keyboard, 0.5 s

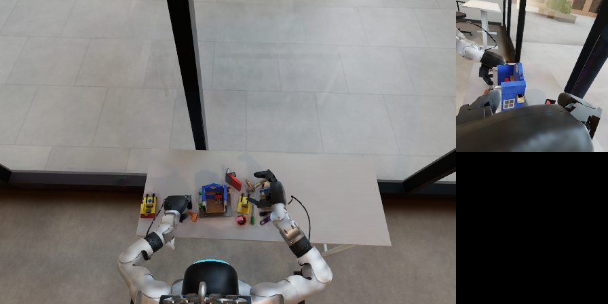R 102 904 326, -90 27 33, 29 -16 94, 77, tips -24 39 131, -28 126 125, -51 43 53. L -146 1090 284, 34 94 -7, 26 -2 97, 19, tips 19 69 124, 15 90 124, 47 33 51. Camera 1110, 1 89 45, 100 -2 0

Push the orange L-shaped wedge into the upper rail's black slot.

R> z6 L> d2 f9 x3
